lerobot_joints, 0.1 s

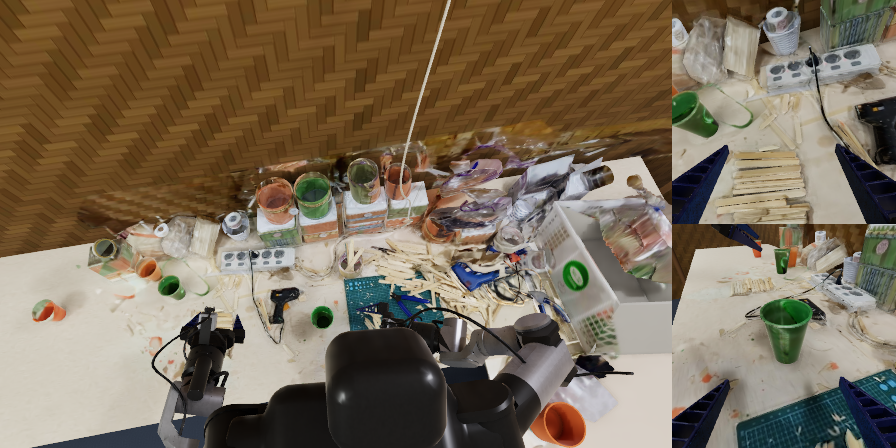R joints -44 -57 99 -93 134 34 86, 263 -33 69, 28 92 -26, 96 -29 0, 103. L joints 36 39 7 -133 20 32 80, 318 362 139, 82 0 -57, -12 -98 -17, 103. Camera 53 30 1275, 42 -3 -91, -9 -100 -1
{"right_j1.pos": -43.8, "right_j2.pos": -57.5, "right_j3.pos": 99.0, "right_j4.pos": -93.3, "right_j5.pos": 134.2, "right_j6.pos": 34.3, "right_j7.pos": 85.9, "right_grip.pos": 99, "left_j1.pos": 36.0, "left_j2.pos": 38.7, "left_j3.pos": 6.6, "left_j4.pos": -132.7, "left_j5.pos": 19.6, "left_j6.pos": 32.1, "left_j7.pos": 80.3, "left_grip.pos": 100}

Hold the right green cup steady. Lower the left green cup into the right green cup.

{"right_j1.pos": -43.8, "right_j2.pos": -57.5, "right_j3.pos": 99.0, "right_j4.pos": -93.3, "right_j5.pos": 134.2, "right_j6.pos": 34.3, "right_j7.pos": 85.9, "right_grip.pos": 100, "left_j1.pos": 33.6, "left_j2.pos": 35.2, "left_j3.pos": 9.3, "left_j4.pos": -130.2, "left_j5.pos": 18.6, "left_j6.pos": 33.7, "left_j7.pos": 78.0, "left_grip.pos": 100}
